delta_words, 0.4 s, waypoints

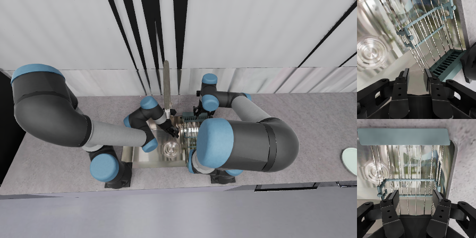R 168 843 486, 1 98 -21, 100 0 4, 57. L -10 860 370, 46 86 -24, 74 -52 -43, 25. Camera 944, 1 87 49, 100 -2 0

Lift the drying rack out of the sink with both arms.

R right 0 L right 35 down 37 near 58 tipnear 21 ccw 18 tipleft 9 close 1
